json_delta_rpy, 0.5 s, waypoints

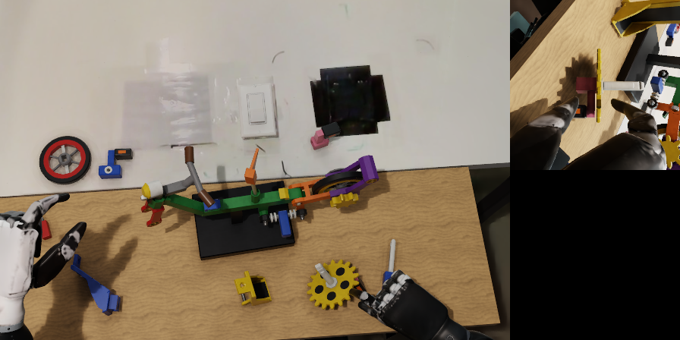R 290 -172 62, 50 61 -62, 42 45 79, 32, tips 15 85 170, 14 133 189, 6 91 124, -8 97 116, -31 110 118. L 413 229 301, 61 -76 -24, 58 22 79, 40, tips -13 92 164, -12 153 170, -3 110 116, 11 112 111, 35 114 109. Camera 139 15 1118, 35 -4 -94, -12 -99 0

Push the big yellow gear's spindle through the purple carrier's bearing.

{"right": {"position": {"x": 12.9, "y": 18.9, "z": -14.7}, "rotation": {"roll": 0.6, "pitch": 0.0, "yaw": 0.2}, "grip": 0.30, "thumb": {"thumb_x": 0.1, "thumb_y": -0.5, "thumb_z": 0.2}, "index": {"index_x": 0.0, "index_y": 0.7, "index_z": 0.1}}, "left": {"position": {"x": -0.1, "y": -0.1, "z": -0.1}, "rotation": {"roll": 0.0, "pitch": -0.1, "yaw": 0.0}, "grip": 0.49, "thumb": {"thumb_x": 0.1, "thumb_y": 0.4, "thumb_z": -0.1}, "index": {"index_x": 0.0, "index_y": -0.6, "index_z": 0.0}}}
